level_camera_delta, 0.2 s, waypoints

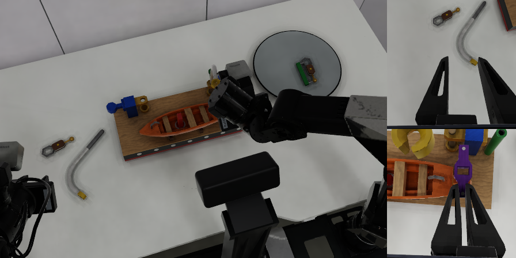R 84 778 453, -21 71 67, 95 -2 32, 9. L -285 716 258, -3 71 71, 100 -1 5, 34. Camera 902, 0 89 45, 100 0 0

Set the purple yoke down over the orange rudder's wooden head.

R500504501501500501491 L500500500500500500501
